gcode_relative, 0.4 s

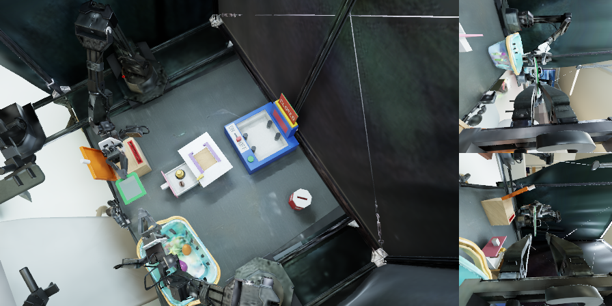R -201 -73 230, 0 100 0, 1 0 100, 29. L -206 59 225, 1 -100 -2, -1 -2 100, 5. Camera -33 -301 1193, 15 26 -95, 86 -50 0

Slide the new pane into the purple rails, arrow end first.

T1 G91 G1 X0.0 Y0.0 Z0.0 A0.0 B0.0 C0.0 S29.7
T2 G91 G1 X0.5 Y-3.1 Z0.9 A-0.4 B-0.2 C-0.1 S0.0
